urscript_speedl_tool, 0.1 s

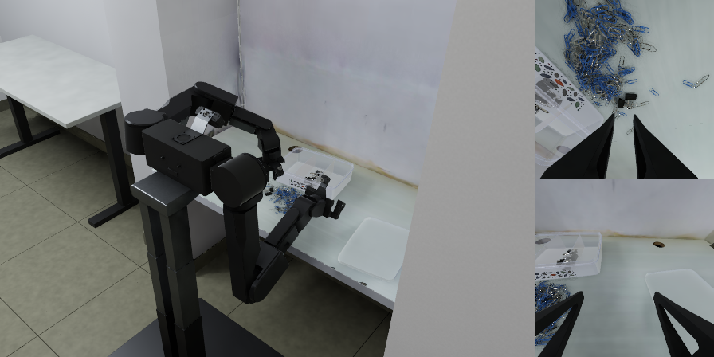R 228 1094 1461, 61 36 71, 76 -1 -65, 99. L 12 1133 1657, 4 100 3, -92 5 -39, 27. Camera 1214, 0 56 83, 100 0 0

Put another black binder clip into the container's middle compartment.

speedl(in_tool([0.000, 0.000, 0.000, 0.00, 0.00, 0.00]), a=5) # right
rq_move(2) # right
speedl(in_tool([-0.001, 0.028, 0.064, -0.12, 0.00, 0.14]), a=5) # left
rq_move(184) # left
